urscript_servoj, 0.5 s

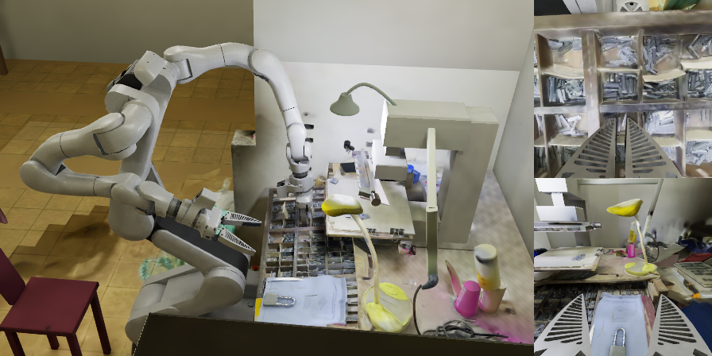R joints -144 4 9 -167 6 -24 6, 356 -266 159, 93 -2 -36, -2 -100 0, 119. L joints -30 19 150 -86 17 -15 -27, 500 156 -126, 13 0 -99, 1 100 0, 14. Camera 521 -1488 1217, -9 82 -56, 99 10 0
servoj([-2.5088, 0.0734, 0.1623, -2.9137, 0.1006, -0.4238, 0.0982]) # right
rq_move(3) # right
servoj([-0.5169, 0.3361, 2.6219, -1.5016, 0.2913, -0.2702, -0.4779]) # left
rq_move(225) # left

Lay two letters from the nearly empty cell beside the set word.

servoj([-0.5153, 0.3388, 2.6223, -1.5101, 0.2939, -0.2617, -0.4793]) # left
rq_move(237) # left
